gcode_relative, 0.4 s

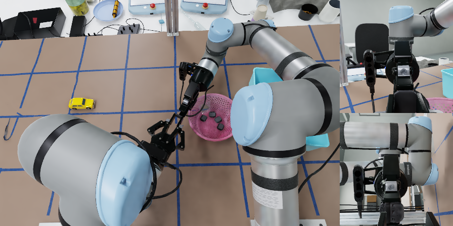R 466 -29 171, -86 50 -4, 3 -3 -100, 45. L 431 -9 187, 87 -49 -1, -49 -87 0, 25. Camera 167 -10 806, 42 4 -91, -2 -100 -5

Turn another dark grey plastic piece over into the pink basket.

T1 G91 G1 X-0.6 Y0.8 Z4.9 A0.1 B0.1 C0.0 S46.0
T2 G91 G1 X0.8 Y-0.6 Z0.1 A0.0 B0.0 C0.0 S0.0
